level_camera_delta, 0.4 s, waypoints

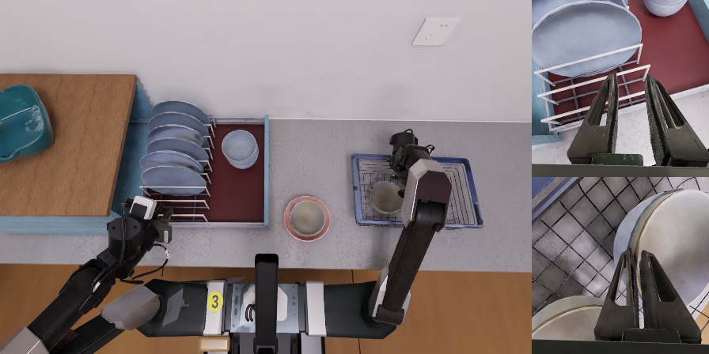R 495 942 363, 59 80 -4, 62 -48 -62, 4. L -251 754 220, 25 55 80, 95 0 -30, 20. Camera 1025, 0 92 38, 100 -1 0

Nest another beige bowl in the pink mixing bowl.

R499471499500500501496 L500500500500500500501
